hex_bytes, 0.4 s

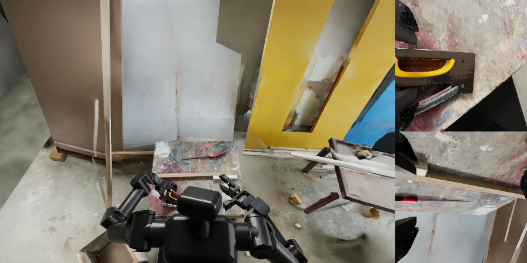R 156 1321 479, -59 43 68, -12 -89 45, 64. L -161 1428 402, 50 83 -24, -44 0 -90, 66. Camera 1441, 0 83 55, 100 -1 0

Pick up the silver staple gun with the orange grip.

8008008008008008003607FE8047FF800800800C28
